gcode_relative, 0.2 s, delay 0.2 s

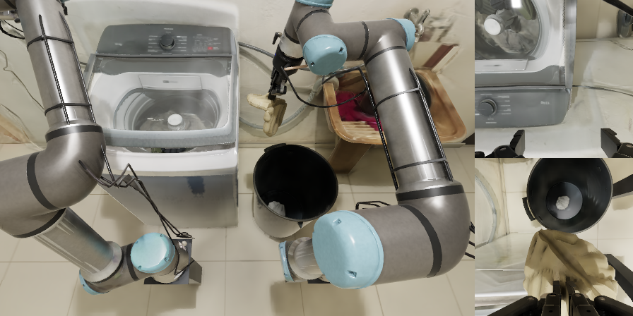R 439 -68 1100, 4 17 -98, -100 3 -4, 9. L 617 594 1254, 57 -2 -82, 2 100 0, 87. Camera -125 49 1681, 49 -1 -87, 0 -100 1

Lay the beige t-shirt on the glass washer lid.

T1 G91 G1 X0.5 Y2.5 Z6.1 A0.4 B-0.2 C0.0 S0.0
T2 G91 G1 X0.0 Y0.0 Z0.0 A0.0 B0.0 C0.0 S87.6
